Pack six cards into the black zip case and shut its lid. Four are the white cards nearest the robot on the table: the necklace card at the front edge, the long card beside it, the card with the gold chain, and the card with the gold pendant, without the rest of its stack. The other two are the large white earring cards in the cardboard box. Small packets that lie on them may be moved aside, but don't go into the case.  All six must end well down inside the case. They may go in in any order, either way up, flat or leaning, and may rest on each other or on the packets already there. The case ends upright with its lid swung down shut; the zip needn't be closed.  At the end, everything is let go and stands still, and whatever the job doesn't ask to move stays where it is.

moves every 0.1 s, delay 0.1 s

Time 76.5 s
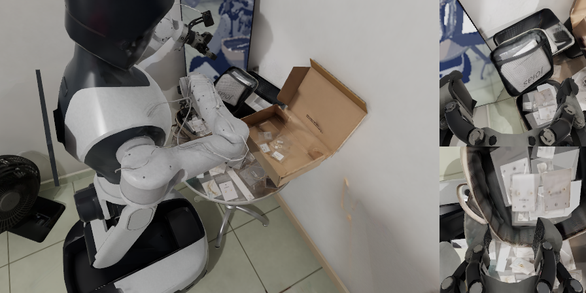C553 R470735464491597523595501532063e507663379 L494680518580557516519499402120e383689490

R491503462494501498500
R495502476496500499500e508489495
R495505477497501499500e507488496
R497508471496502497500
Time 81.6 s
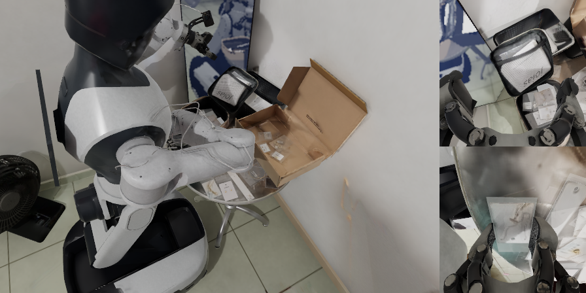C553 R460759425499600504596500527052e512665372 L494680518580557516519499402120e383689490

R501500500500500500488
R502496501
R504491502
R515480509
R526471516
R521480514
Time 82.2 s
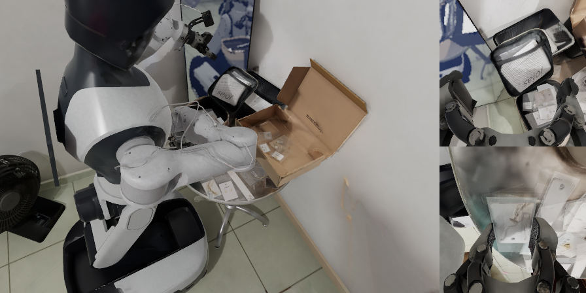C553 R466753427499600503596500528052e513662371 L494680518580557516519499402120e383689490

R508492506
R498499499
R497499499
R497499499
R497499499
R498499500
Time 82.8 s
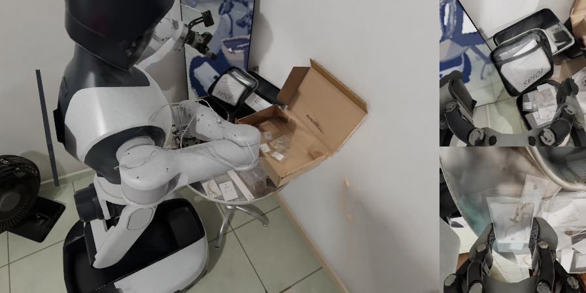C553 R468751429499600504596500527052e515659370 L494680518580557516519499402120e383689490

hold
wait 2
R513482505503502500490
R526464510506505501490
R534459523508507501490
